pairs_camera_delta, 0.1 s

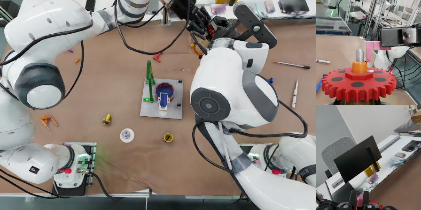R 223 -244 481, 38 -71 59, 78 59 21, 9. L 193 -254 565, 76 61 23, -43 74 -52, 36. Camera 930, -3 -33 -94

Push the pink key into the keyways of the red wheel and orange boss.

R: position x=-1 y=+0 z=+3 rotation rx=+0.3 ry=-0.1 rz=+0.5 grip=-9 | L: rotation rx=+0.0 ry=+0.1 rz=+0.0 grip=-36
